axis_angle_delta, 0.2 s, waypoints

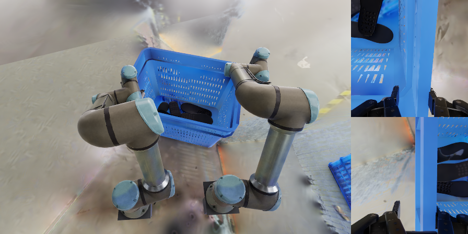R 638 -468 452, 1 6 -100, 31 95 6, 49. L 548 269 474, 6 20 -98, -95 32 1, 45. Camera -154 12 1458, 52 -2 -85, -5 -100 -1

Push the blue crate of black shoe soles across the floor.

right position: -0.6 -1.0 0.3; rotation: -0.25 -0.01 -0.97 2.0; gripper: 4.8
left position: 1.5 -0.8 0.1; rotation: 0.04 -0.23 -0.97 1.6; gripper: 4.5
